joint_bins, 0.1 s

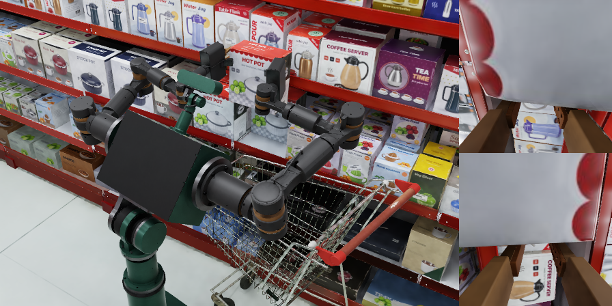R joints 54 82 8 -99 10 73 -7, 729 -33 441, 93 34 12, -12 -2 99, 23. L joints -51 74 0 -116 -5 101 1, 700 198 441, 99 2 11, 11 2 -99, 26. Base. Head 0 30. Camera -731 -982 1237, 64 53 -56, 64 -77 0

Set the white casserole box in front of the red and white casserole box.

128 127 128 127 128 127 128 78 128 129 128 129 128 128 128 87 128 128 128 128 128
